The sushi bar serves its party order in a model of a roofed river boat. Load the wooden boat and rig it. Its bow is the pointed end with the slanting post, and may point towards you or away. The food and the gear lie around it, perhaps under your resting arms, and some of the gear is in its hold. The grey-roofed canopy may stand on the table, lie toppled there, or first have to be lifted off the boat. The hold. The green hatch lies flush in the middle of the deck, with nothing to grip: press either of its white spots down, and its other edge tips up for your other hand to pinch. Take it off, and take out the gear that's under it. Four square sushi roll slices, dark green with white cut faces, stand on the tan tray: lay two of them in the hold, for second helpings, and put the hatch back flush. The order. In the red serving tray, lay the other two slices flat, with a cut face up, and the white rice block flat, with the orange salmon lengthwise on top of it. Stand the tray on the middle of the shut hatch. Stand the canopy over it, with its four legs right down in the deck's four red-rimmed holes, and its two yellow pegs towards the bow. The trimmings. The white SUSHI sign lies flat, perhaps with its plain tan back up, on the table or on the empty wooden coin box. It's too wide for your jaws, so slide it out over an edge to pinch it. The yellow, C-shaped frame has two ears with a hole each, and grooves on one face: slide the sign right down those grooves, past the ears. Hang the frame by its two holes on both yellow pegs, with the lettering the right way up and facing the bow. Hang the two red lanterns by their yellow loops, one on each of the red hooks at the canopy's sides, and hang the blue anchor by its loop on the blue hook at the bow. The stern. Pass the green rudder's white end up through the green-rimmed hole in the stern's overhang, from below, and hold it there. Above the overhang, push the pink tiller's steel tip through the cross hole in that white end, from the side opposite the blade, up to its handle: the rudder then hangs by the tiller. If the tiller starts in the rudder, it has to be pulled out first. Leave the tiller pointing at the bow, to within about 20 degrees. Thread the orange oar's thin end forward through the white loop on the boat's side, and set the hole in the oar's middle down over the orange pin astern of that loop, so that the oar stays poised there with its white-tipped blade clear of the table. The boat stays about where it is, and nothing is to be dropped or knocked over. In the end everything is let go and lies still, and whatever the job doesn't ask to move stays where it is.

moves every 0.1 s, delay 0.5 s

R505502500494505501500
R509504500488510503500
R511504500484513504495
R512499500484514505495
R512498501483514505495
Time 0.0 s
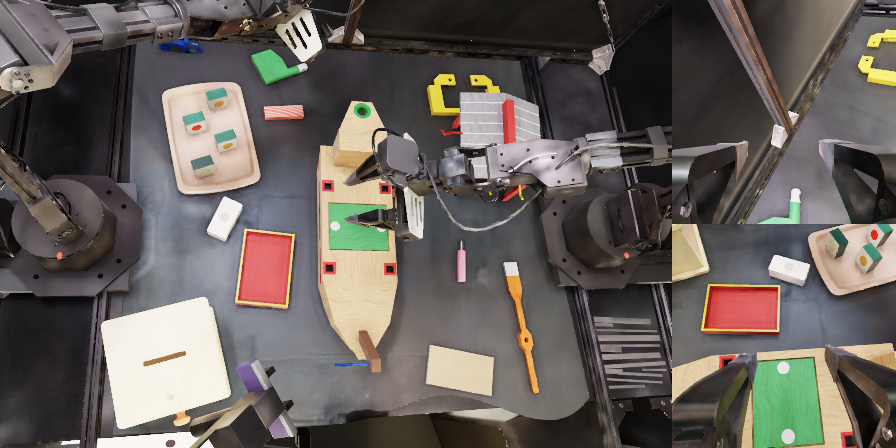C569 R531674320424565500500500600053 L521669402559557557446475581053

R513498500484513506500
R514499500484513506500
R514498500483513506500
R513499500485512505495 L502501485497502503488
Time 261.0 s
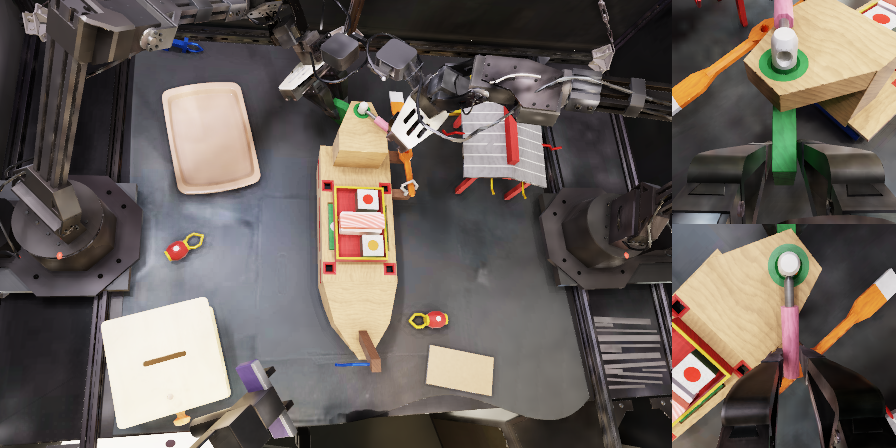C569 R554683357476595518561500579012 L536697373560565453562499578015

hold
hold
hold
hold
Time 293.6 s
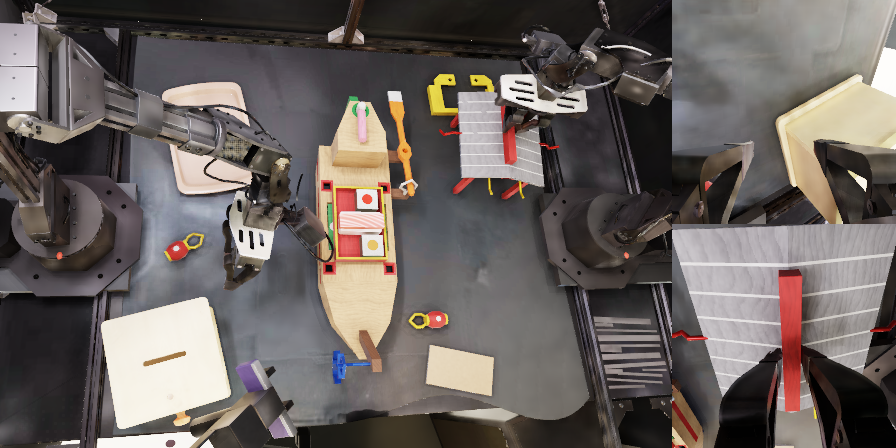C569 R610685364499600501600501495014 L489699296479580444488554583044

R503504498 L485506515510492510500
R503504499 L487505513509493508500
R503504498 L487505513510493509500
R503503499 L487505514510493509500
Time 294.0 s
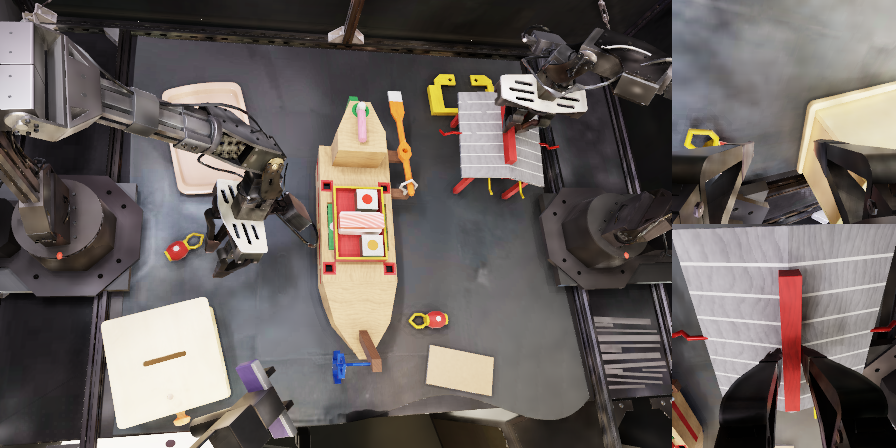C569 R610685364499600501600501495014 L482701301471583453466537586044

R503503499 L489504510507495506500
R503504498 L490504509506495505500
R503504498 L491503509506495505500
R503503499 L491503510506495505500
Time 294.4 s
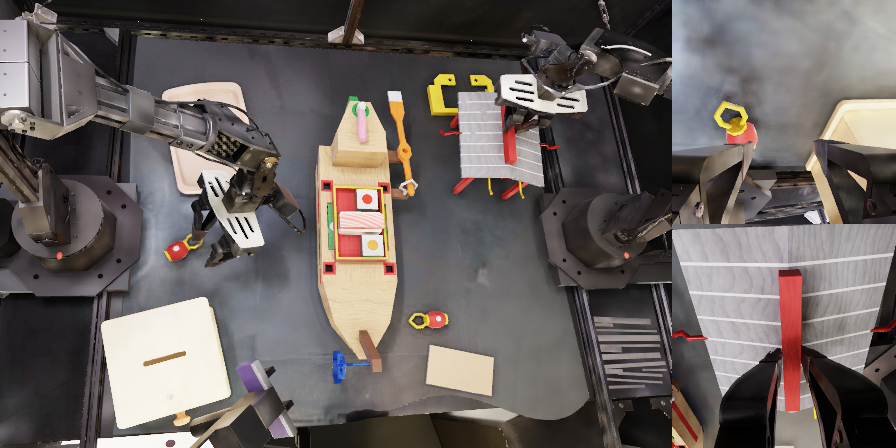C569 R610685364499600502600501495014 L478702306466585459453522585044

R503504499 L491503510507495505500
R503504498 L491503510507495505500
R503504498 L491503509506496505500
R503504499 L493503506504498504500
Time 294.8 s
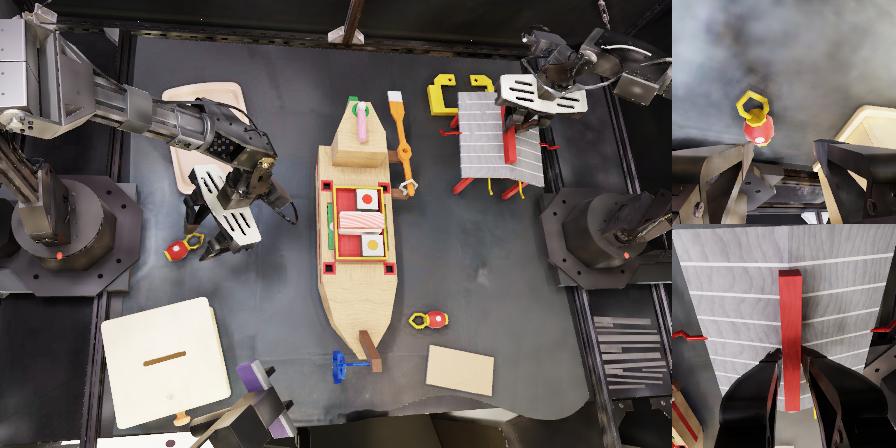C569 R610685364499600502600501495014 L475703308462585463447512584044

R503503499 L495503504502499502500
R503503498 L496502503
R503504499 L496502503
R503504499 L496502503
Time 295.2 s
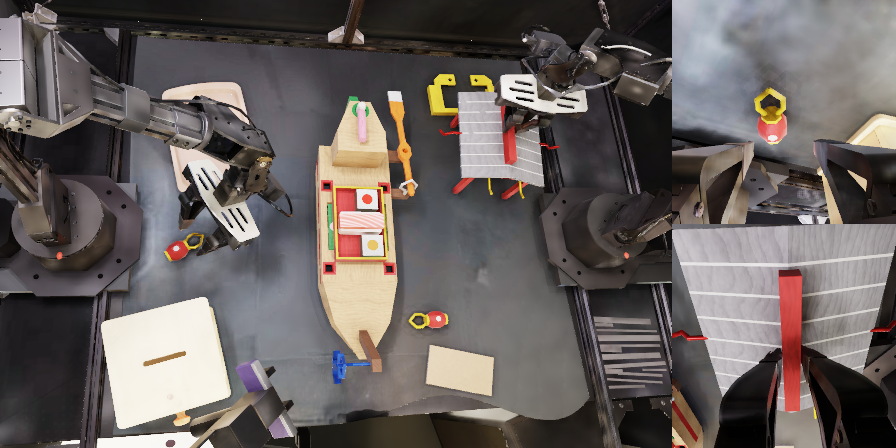C569 R610685364499600502600501495014 L473703310460585467442504581044

R503504498 L496503503
R503504498 L496503503
R503503499 L497502502
R503504499 L498502502
R502504498 L498502502
R503504498 L498502502
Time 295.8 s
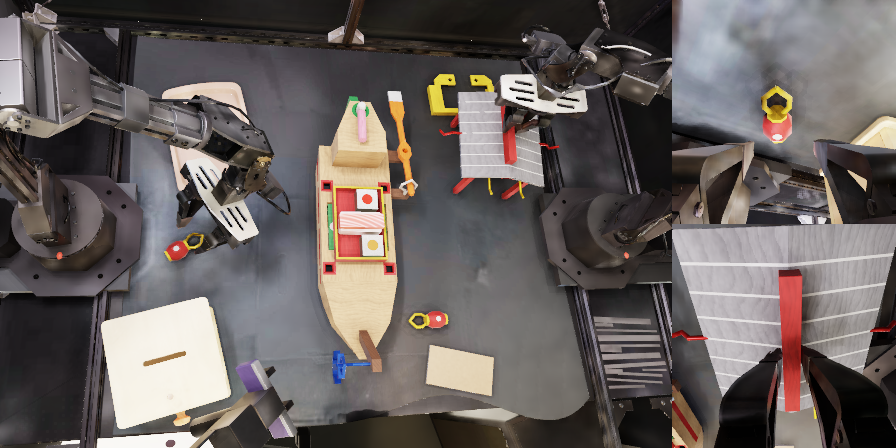C569 R610685364499600502600501495014 L472703311459585468441502581044

R503503498 L498502502
R503504498 L497502502
R503504499 L498502501
R503504498 L499502502
R503503498 L499502502
R503503499 L499501501
R503504498 L499501501
R503504498 L499502501
R502503498
R503504499 L499501501
R503504498 L499501501
R503503499
R502483497
R502464496 L499502501
R501445492
R499435489
R499432484502499502490
R501433481502498502490
R494435479502498502490
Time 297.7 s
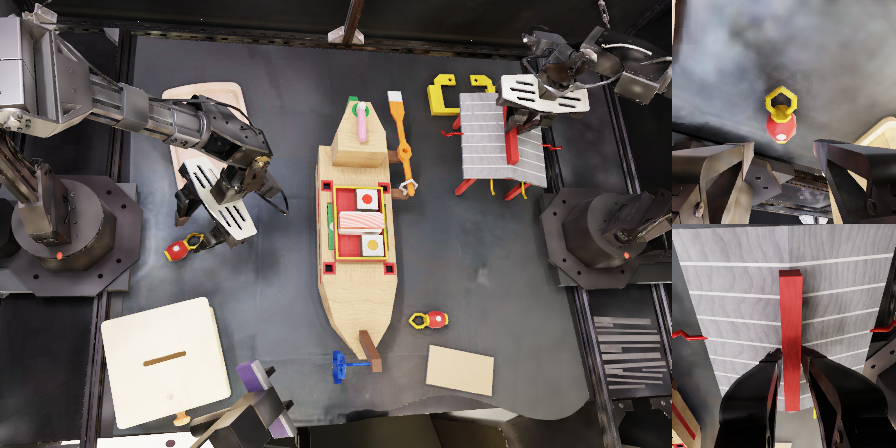C569 R611684364500600500600500495014 L472703311459585468441502580044

R485437479502498502490
R473454483
R465470487
R461480491501498501490
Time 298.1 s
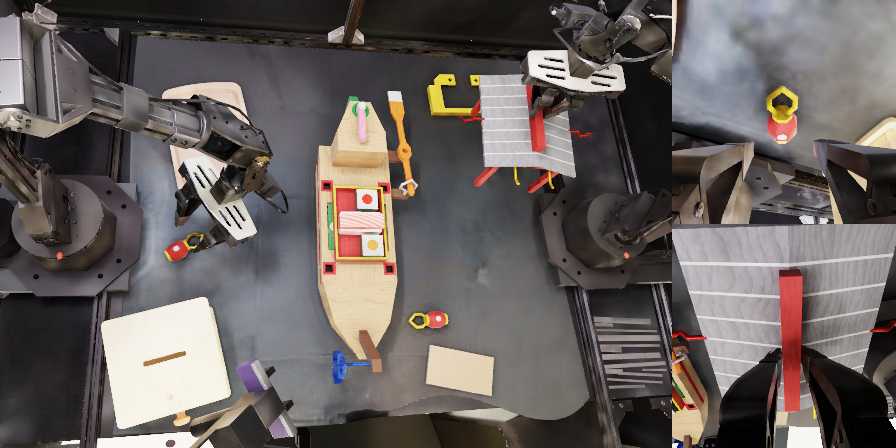C569 R611663360502600499600498495014 L472703312459585468441501580044

R474487494
R473492493
R468494491500499501490
R460495487
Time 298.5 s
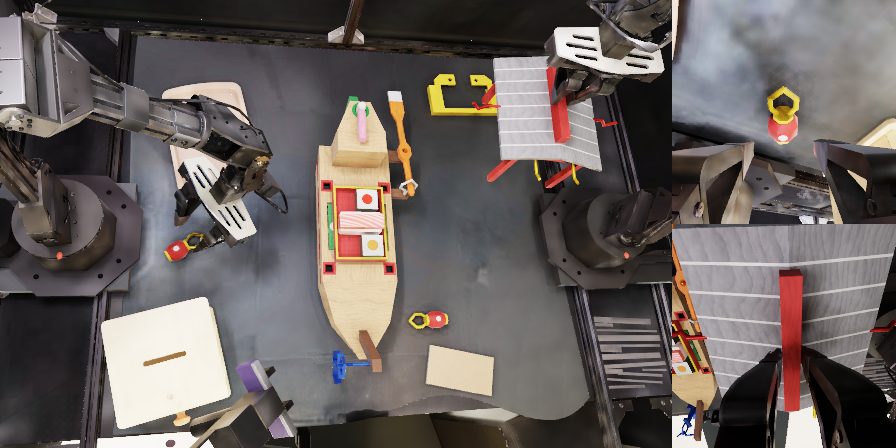C569 R606644354501600501600499496014 L471703312459585468440501580044

R471496490
R472496488
R468497485501499502490
R462497481
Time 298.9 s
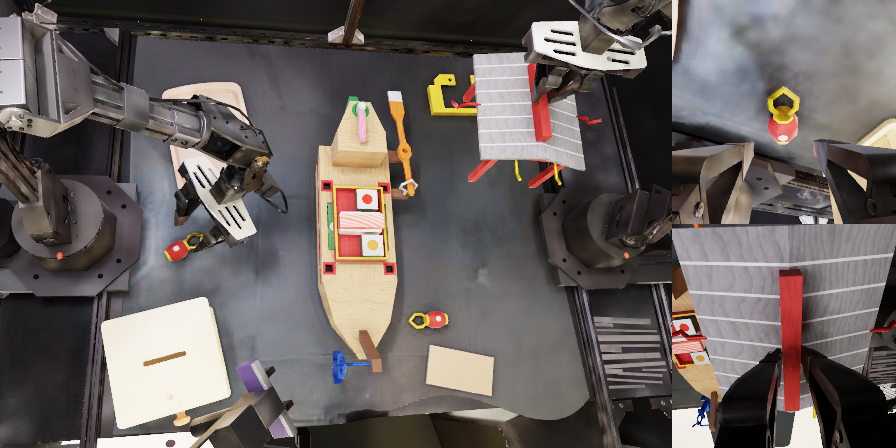C569 R595641351501600501600499497014 L471703312459585468440501580044

R474497485
R475498485
R472499483501499501490
R466500477
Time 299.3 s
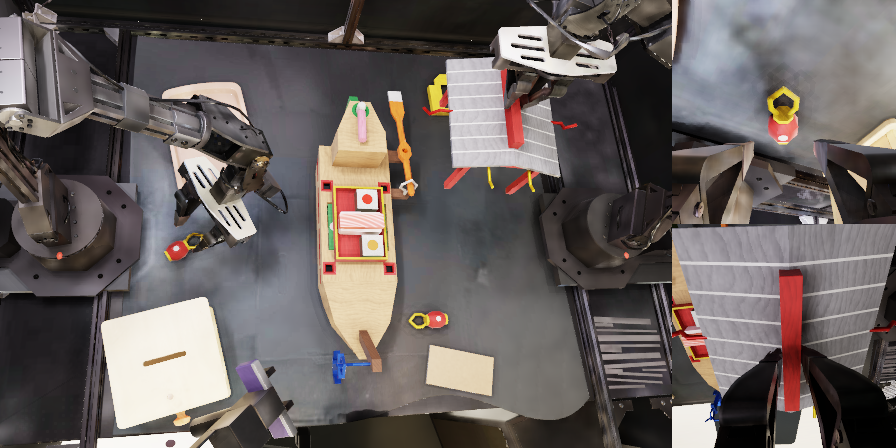C569 R584641347501600501600499498014 L471703312459585468440501580044

R476499481501498502490
R478501483
R474505483
R469509479500499502490
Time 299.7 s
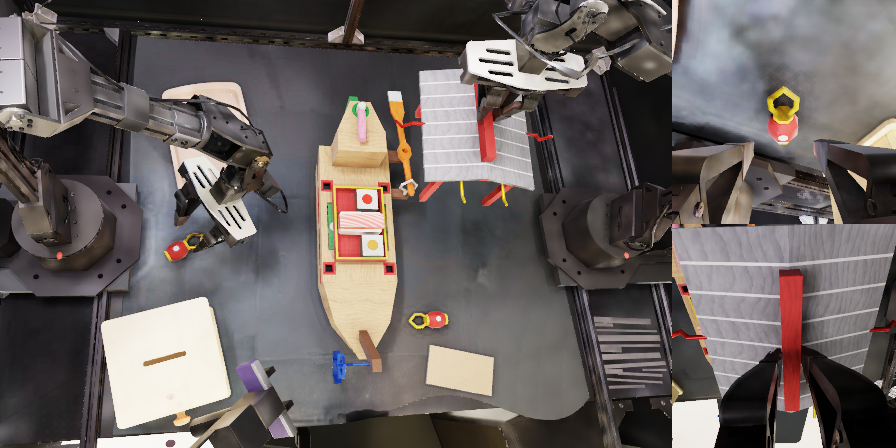C569 R575642342501600501600499499014 L471703312458585468440501580044

R477504483500498503490
R478506484500499503490
R476510484
R473513481
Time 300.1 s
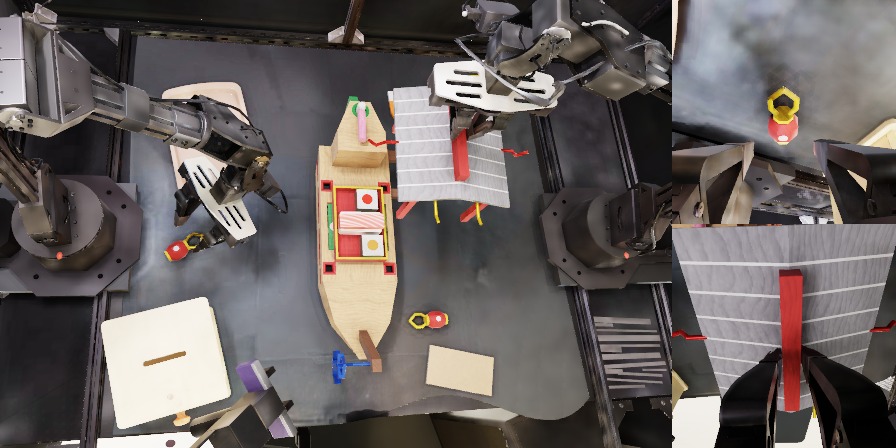C569 R565645335502600501600498500014 L471703312458585468440501580044

R480507484501498503490
R484507488501498503490
R486506491
R487505492
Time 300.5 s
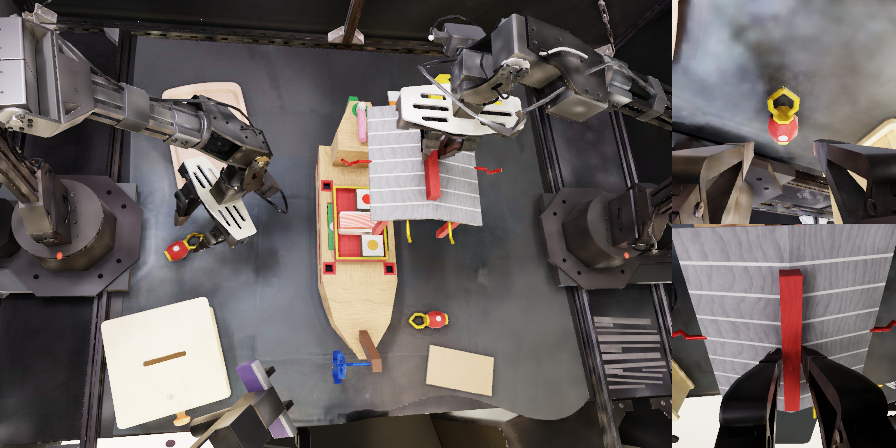C569 R556650329502600501600498501014 L471703312458585468440501580044

R489503493
R491500494
R493498495
R494497494
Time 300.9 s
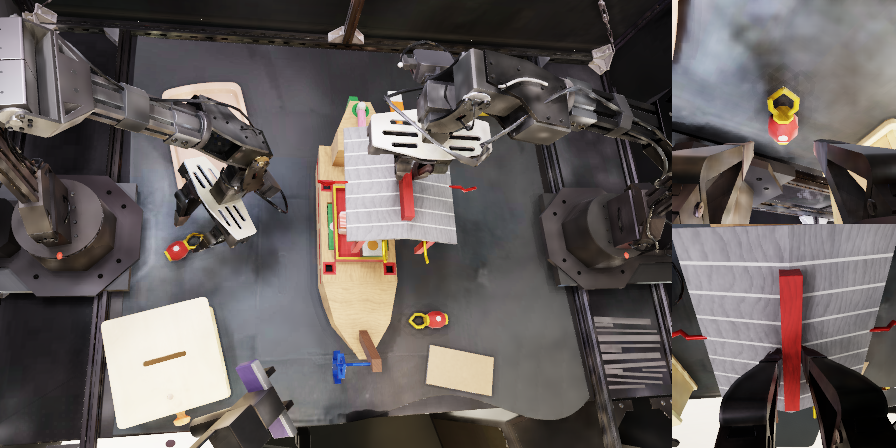C569 R549656324502600501600498503014 L471703312458585468440501580044

R494496495
R494497495
R494496495
R496493496
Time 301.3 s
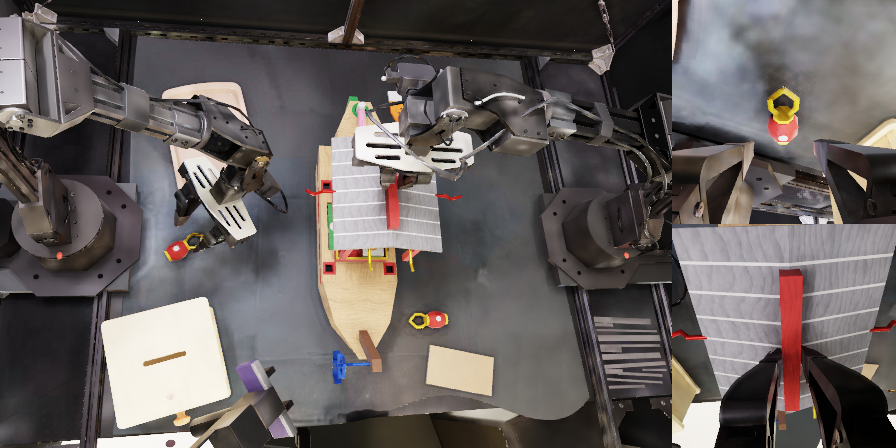C569 R546661322502600501600498503014 L471703312458585468440501580044

R497491496
R498489498500500503490
R499490498
R500489498
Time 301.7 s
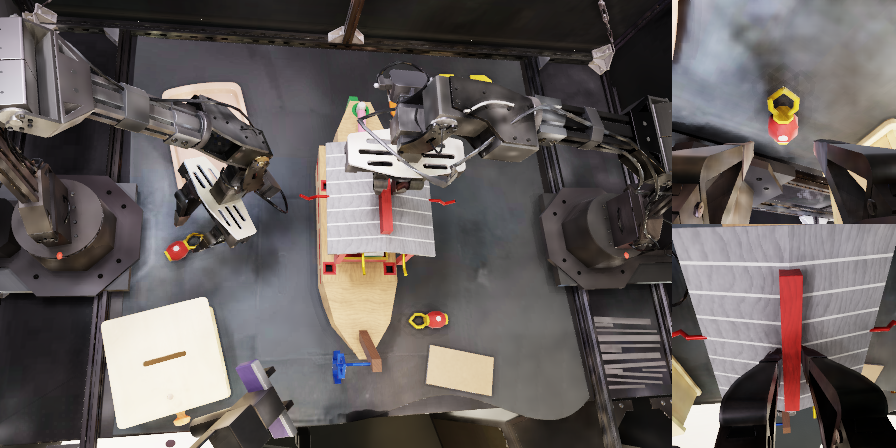C569 R544663321502600501600498503014 L471703312458585468440501580044

R500489499500500503490
R500490497
R500490499
R500490499
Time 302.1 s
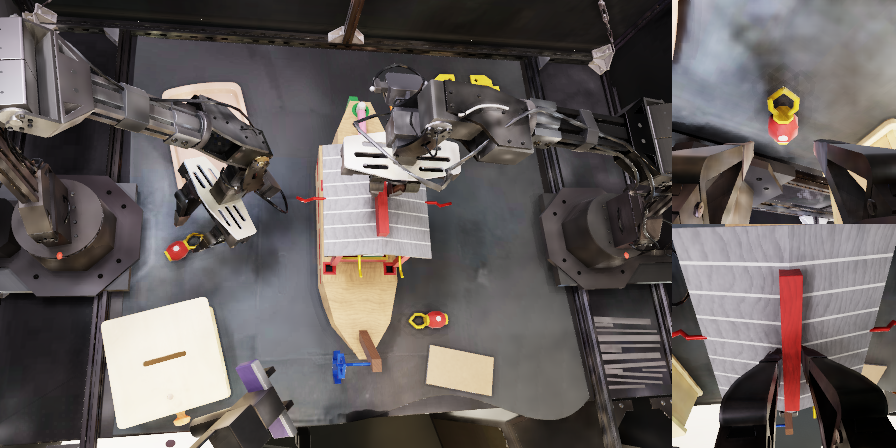C569 R543664321502600501600498503014 L471703312458585468440501580044

R500490498
R501490499
R501490499
R500489499
R501489499
R500489498
R500490499
R502497498500500503490
R503503496499499504490
R504502497500499504490
R504498498500499504490
R503495498500500504490
R503495498500500504490
R503495498500499503490
R504496499
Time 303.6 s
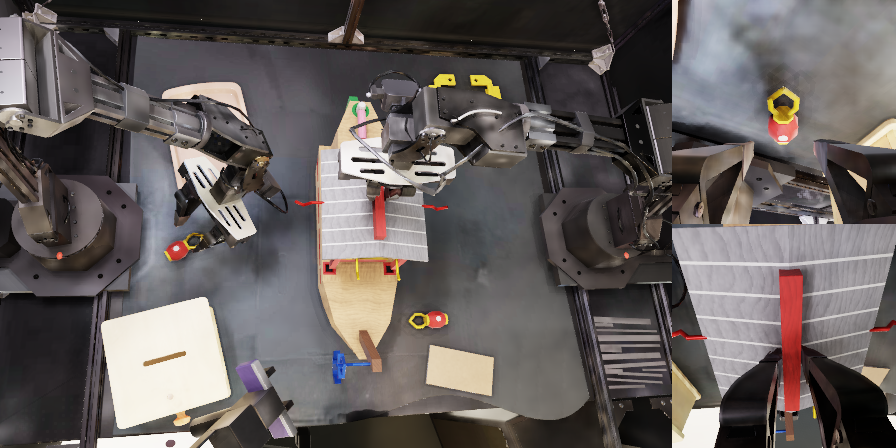C569 R543668320502600501600498503014 L471703312458585468440501580044

R504495498
R503494498
R503493498
R503493498
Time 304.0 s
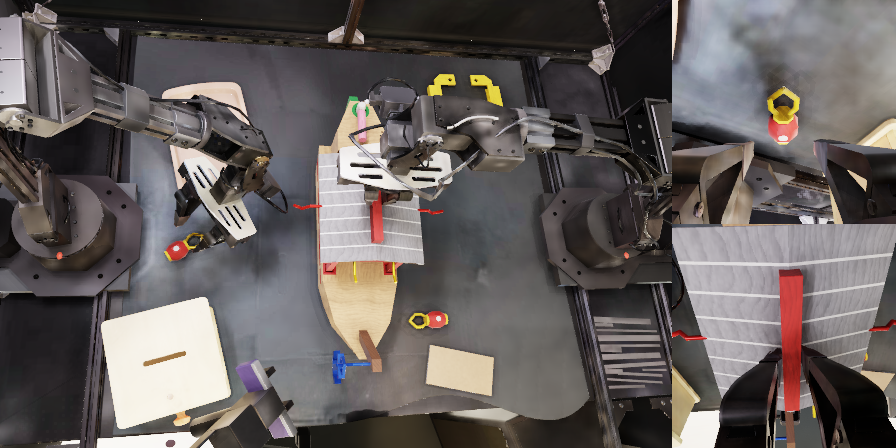C569 R543671320501600501600499503014 L471703312458585468440501580044

R502492499
R501493499500500502490
R501493500
R501492500
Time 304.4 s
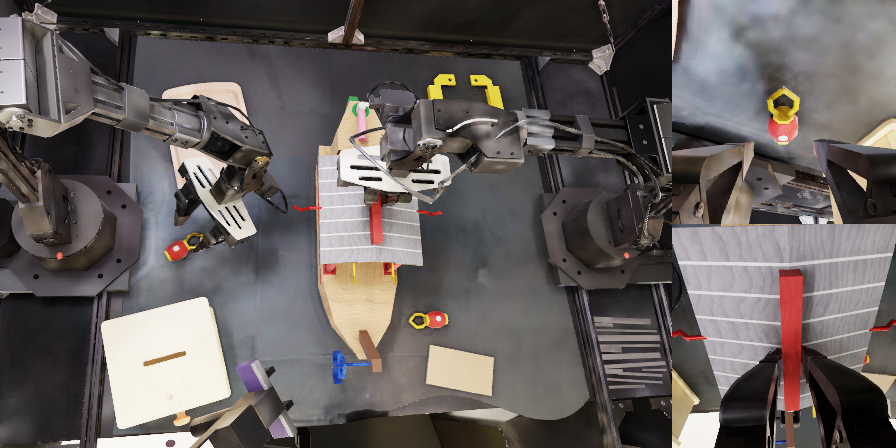C569 R543672320500600500600500503014 L471703312458585468440501580044

R501493500
R501493500
R501492500
R501492500
R501493499
R501493500
R501493500
R501494500
R501493500
R501493500
R501493500
R501492500
R501494500
R501493500500500502516 L494512494
R501493499500500502516 L488525489500501500500
R501493500500500502513 L488522490
R502481500 L489519491
R503467500 L489519492
R511469490500492502500 L491514494
R518479481501484501500 L495508496
R524486474501478501508 L497503499
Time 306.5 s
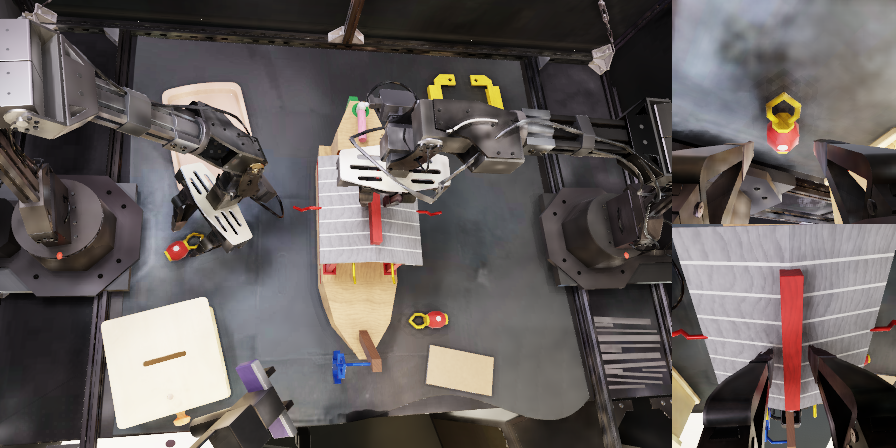C569 R543672320499600500600501503027 L470708310459585468440501580044

R527490470500476501508 L497501500
R527493473500475501507 L497501500
R526496476500476501500 L497501500
R525500476500476501505 L497501500500500501460
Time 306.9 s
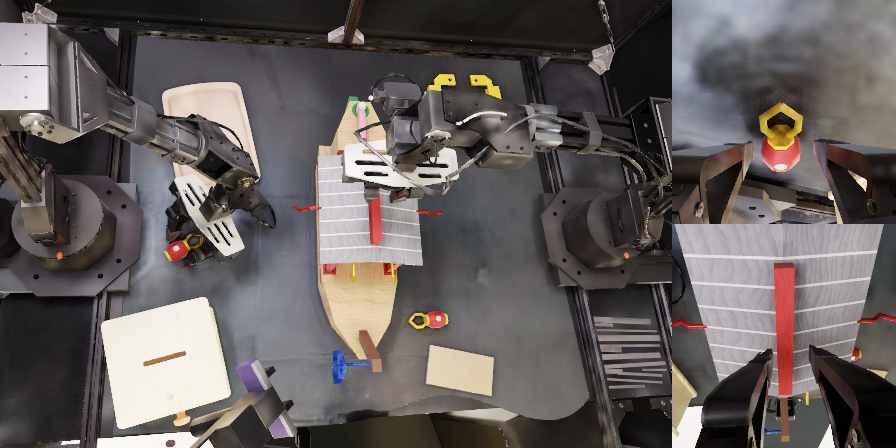C569 R545667319501600501600499508028 L467713308459586469440501580044

R524503476500476501500 L497501499500501501460
R523506476500476501500 L497501499500501501469
R522508478500477501500 L497501500500500501474
R521511478500476501505 L497501499500500501474
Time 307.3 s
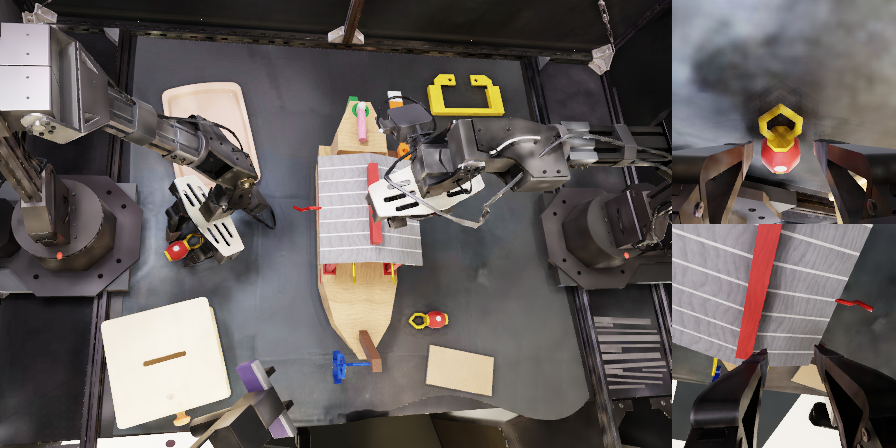C569 R553667311502600501593498536036 L467713308459586469440501580044

R520513479500476501505 L498501499500500501474
R519516479500476501500 L497501499
R518518479500476501500 L498501500
R516520480499476502500 L498501499
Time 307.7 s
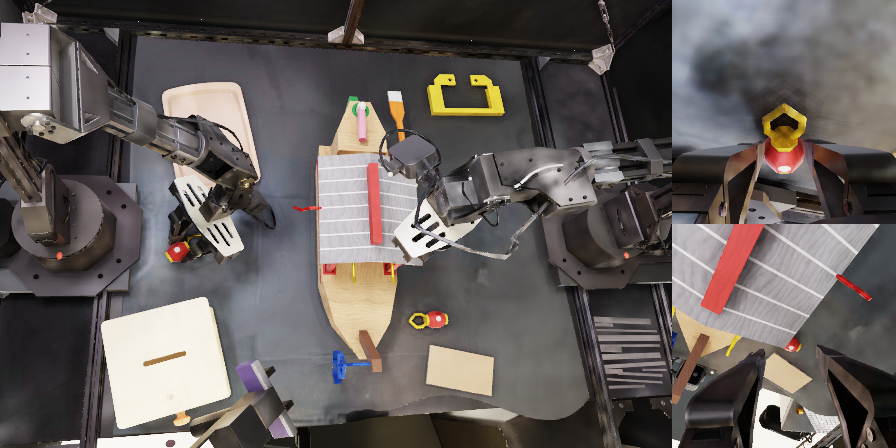C569 R561670303502600501579497561040 L467713308459586469440501580027

R515523480499476502500 L498501499
R515526480499477502500 L498501499
R515527479499476502500 L497501500
R514527481499478501500 L497501500
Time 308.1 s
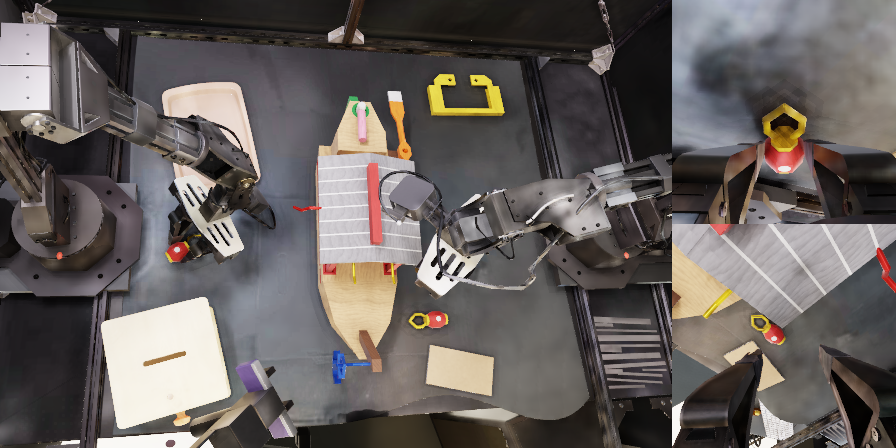C569 R567676297503600502561497579044 L467713308459585469440501580027

R512525483500481501500 L498501499
R510523487500485501500 L497501499
R507516491500490500500 L498501499
R507513494500492500500 L497501499
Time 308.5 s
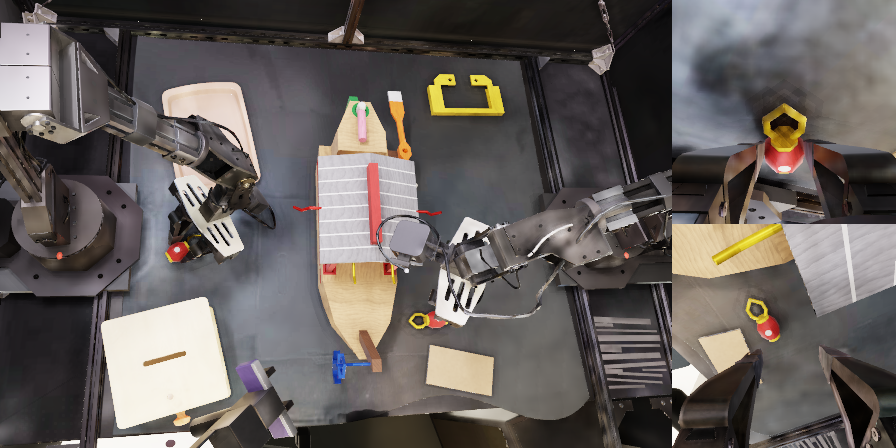C569 R572687290502600501532498595044 L467713308459585469440501580027

R507513494500492500500 L498501499
R508513494500492500500 L497501499
R507510494500493500500 L498501499
R507510495500494499500 L497501499
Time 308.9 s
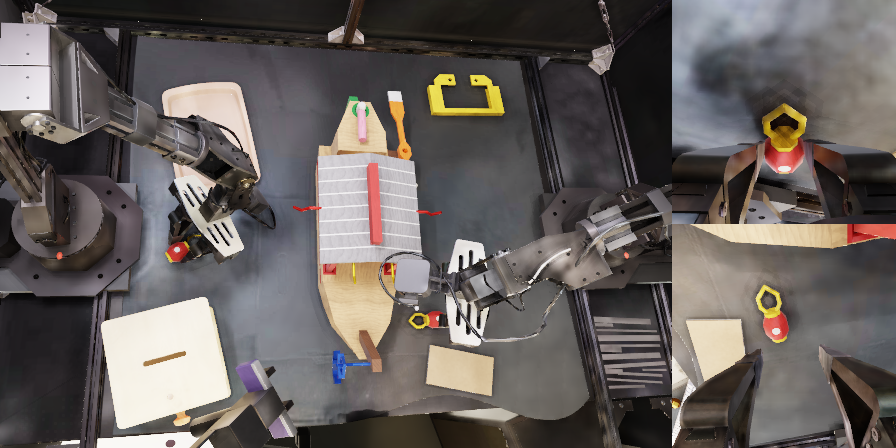C569 R576695285500600501511499599044 L467713308459585469440501580027

R506510496500494499500 L497501499
R507509495500494499500 L497501500
R506508495500494500500 L498501499
R506507496500496500500 L497501499
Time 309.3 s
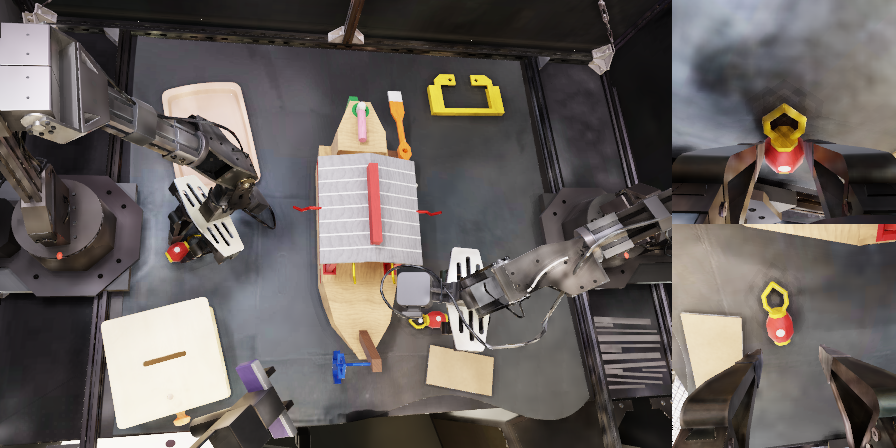C569 R577698284499600501503499600044 L467713308459585469440501580027

R503504497 L498501499
R503502498 L497501499
R503502499 L498501499
R503501499 L498501499
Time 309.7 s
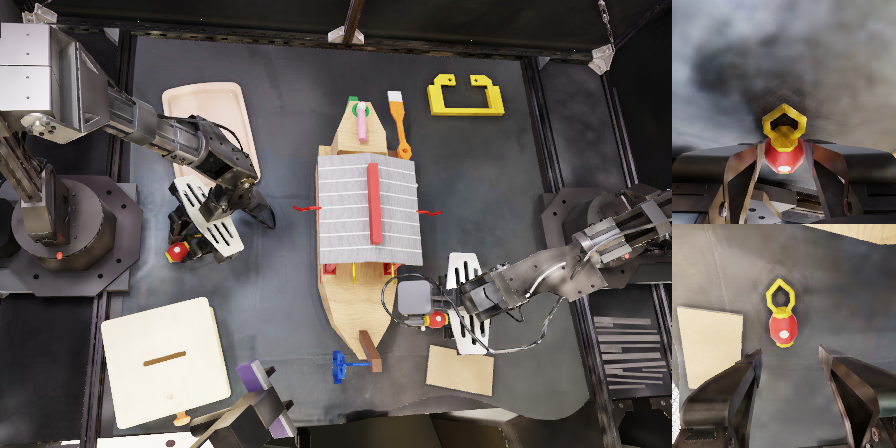C569 R579701283499600500496499600044 L467713308459585469440501580027

R503502499 L497501500
R503502499 L498501499
R503502499 L498501499
R502501499 L498501499
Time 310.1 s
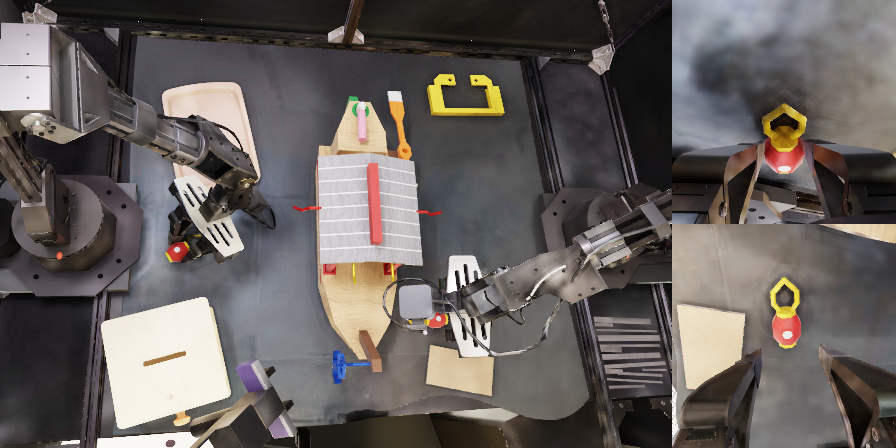C569 R579702282499600500495500600044 L467713308459585469440501580027

R503501499 L498501499
R503501499 L497501500
R502501499 L497501500
R503502499 L497501499
R503501499 L498501500
R504511499501498499500 L499486500500501499490
R505520499 L499471500
R506522499 L501468501501502498490
R506522498500497499500 L509474504502504491490
R506523498 L515480506504507484490
R505523498 L519485508505509480490
R504521499 L520489508505510479490
R503513499 L520491508505510479490
R504506498 L519491508505510480490
